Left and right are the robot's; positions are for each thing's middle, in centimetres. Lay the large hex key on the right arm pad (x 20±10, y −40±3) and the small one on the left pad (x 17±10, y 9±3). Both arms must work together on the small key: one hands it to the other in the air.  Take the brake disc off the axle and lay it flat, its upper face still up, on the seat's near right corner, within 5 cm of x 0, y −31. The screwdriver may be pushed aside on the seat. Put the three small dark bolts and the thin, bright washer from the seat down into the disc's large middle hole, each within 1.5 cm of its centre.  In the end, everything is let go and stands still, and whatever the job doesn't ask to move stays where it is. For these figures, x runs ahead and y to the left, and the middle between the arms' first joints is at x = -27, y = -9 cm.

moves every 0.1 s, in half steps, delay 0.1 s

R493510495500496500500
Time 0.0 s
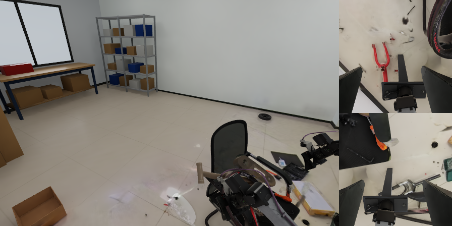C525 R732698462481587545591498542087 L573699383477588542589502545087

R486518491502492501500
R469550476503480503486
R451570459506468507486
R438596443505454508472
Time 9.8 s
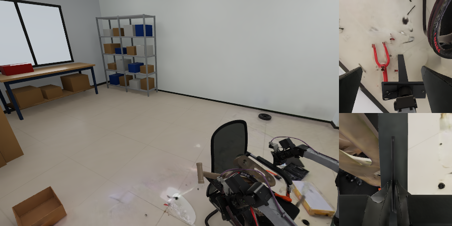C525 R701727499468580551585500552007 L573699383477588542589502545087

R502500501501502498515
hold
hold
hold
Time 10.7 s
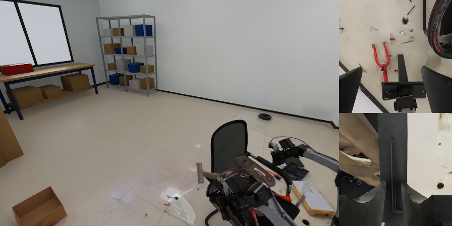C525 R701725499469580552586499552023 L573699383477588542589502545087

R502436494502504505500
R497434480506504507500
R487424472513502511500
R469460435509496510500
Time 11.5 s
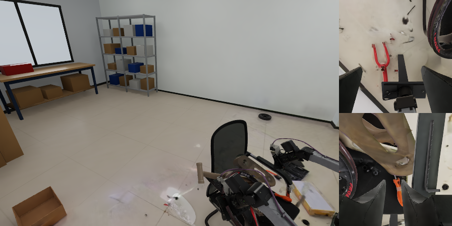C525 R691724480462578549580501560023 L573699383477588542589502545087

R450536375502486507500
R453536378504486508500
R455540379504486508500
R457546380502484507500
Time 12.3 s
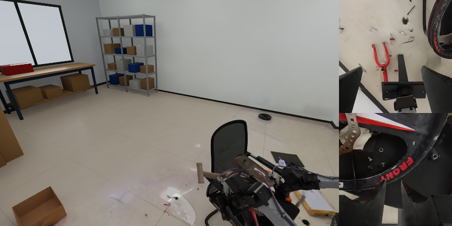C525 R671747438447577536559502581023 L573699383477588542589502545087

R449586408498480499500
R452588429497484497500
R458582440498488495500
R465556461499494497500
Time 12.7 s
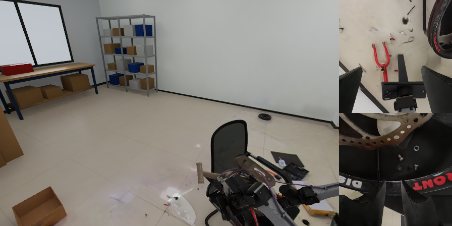C525 R663760425443577529548502588023 L573699383477588542589502545087

R467540473500496500500
R477530487
R483522494
R490512498501500503500
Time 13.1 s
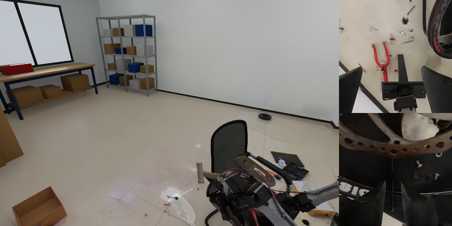C525 R658768420443578527544502590023 L573699383477588542589502545087

R495508502502498501500
R499504502
hold
hold
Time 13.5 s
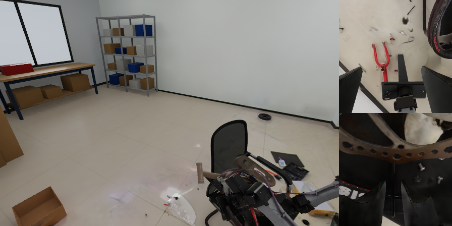C525 R657770420443577527544501590023 L573699383477588542589502545087

hold
hold
R497508501
R496518500502500501500
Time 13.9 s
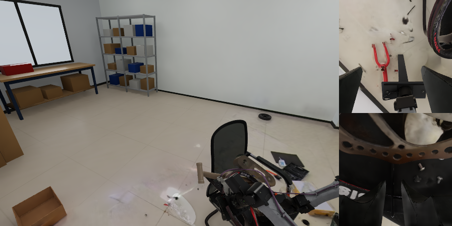C525 R657770420442577527543501590023 L573699383477588542589502545087

R499524497
R503526497503500497500
R501518496
R501514498
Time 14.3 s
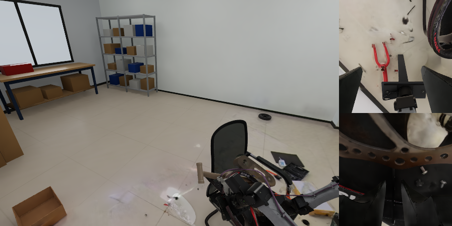C525 R656773420442577527543500590023 L573699383477588542589502545087

R501508498
R503506499
R500502500
hold
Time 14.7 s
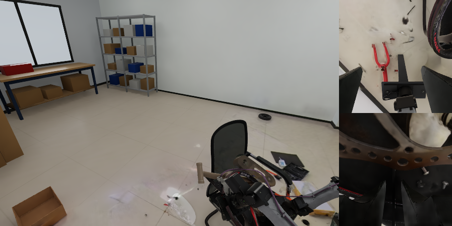C525 R656774420442577528543500590023 L573699383477588542589502545087

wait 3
R500500500500498500477
R500500500500498500477
R501500498500500500491
R501500498
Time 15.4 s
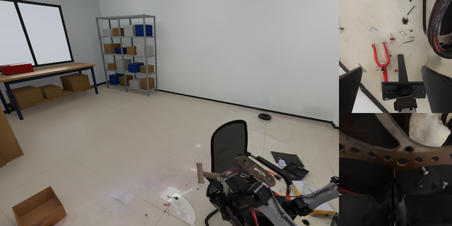C525 R656774420442577528543499590004 L573699383477588542589502545087

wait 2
R486476503501500509497
R472452507503500516498
R475440504503500516497 L509498503501504503500
R478428502503500516497 L519498507502510505500
R484424496496496516497 L547498517509528516493
R489430490491492514497 L572494525516544527493
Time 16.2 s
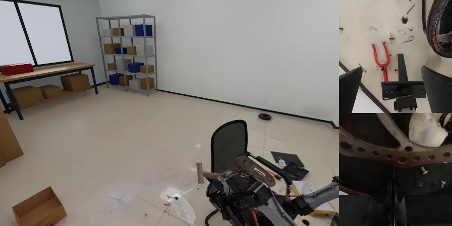C525 R656771420441576528543500590004 L576701385478587544591503541085

R498430476482482515497 L601496527524568539476
R509430463474472518497 L611500528527582548480
R503384458467460532497 L617514529525590554474
R503354452463452542497 L615524530524590556484
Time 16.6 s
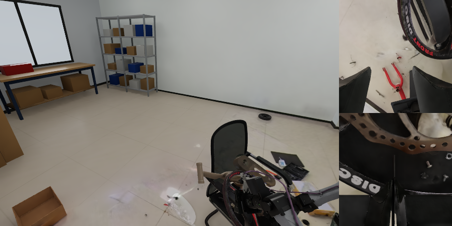C525 R658764416436575517535509593004 L592701391483574565598516507058

R491336460459446547497 L613532529523588558479
R480328467459444549497 L613534529523588560487
R465340485458446544497 L613536529525586560486
R458352493458448540497 L615538530526584561492
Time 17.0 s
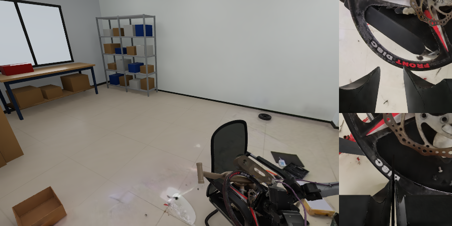C525 R658744413423563489513533594004 L613707397503559580582544464032

R459370495461452537497 L609538528525578558500
R467388496465456532497 L603536527524574556500
R479402494473464526497 L587530524522564549500
R482406497478470526497 L579530523520558544500
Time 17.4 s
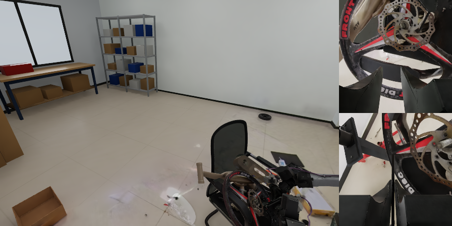C525 R651728415420547464490550586004 L631713403525550583547568444027

R488422498483476522497 L565530520514550537500
R491436501487482519497 L558528517510544529500
R495450502489486513497 L546520513509536522500
R498456506491488512497 L537516509507530515500
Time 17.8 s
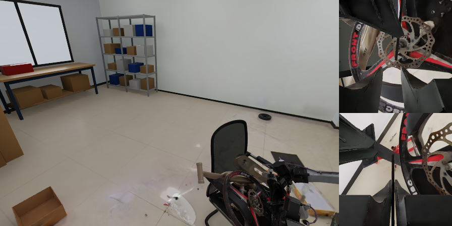C525 R647720415420537452477555580004 L640717408535549580519579442027

R497462508493490512497 L525514507505522510500
R499466508498492512497 L519512507502516505500
R503482503495494507497 L513510505500510504500
R508496503494496504497 L510508502499508502500
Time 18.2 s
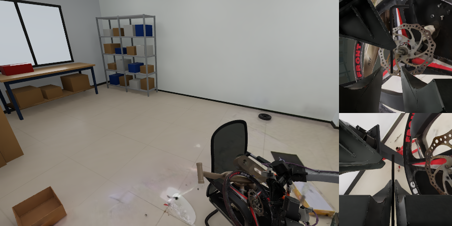C525 R647719415421535449475557578004 L642719409539549578512581443027

R509496505494498504497 L508506501
R511496506494498504497 L508504501
R505498498496498500497 L508504501
R499498491500498500497 L506504500
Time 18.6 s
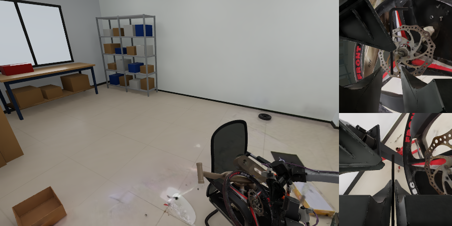C525 R647720415421534449474557578004 L643719409540549577511581442027

R499496491 L504504500
R501496496
R501496496
R501494496
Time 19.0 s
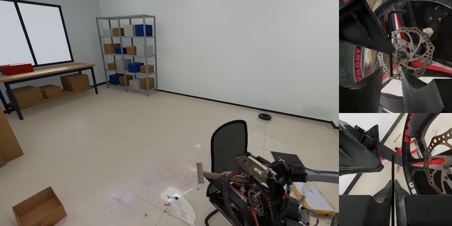C525 R647720415421535450475556579004 L643719409542549576510581442027

R502494494
R502494494
R502494494
R502494494
R501494496
R503494497
R503494497
R501496496
R501496498
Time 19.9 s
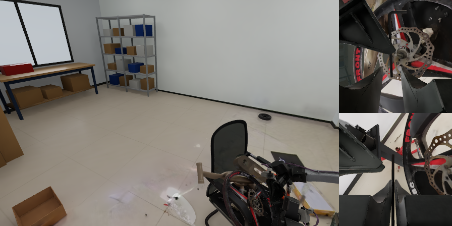C525 R647720415421534449474557578004 L643719409542549576510581442027

hold
hold
L495506509
L491510518503498499500
L490514520
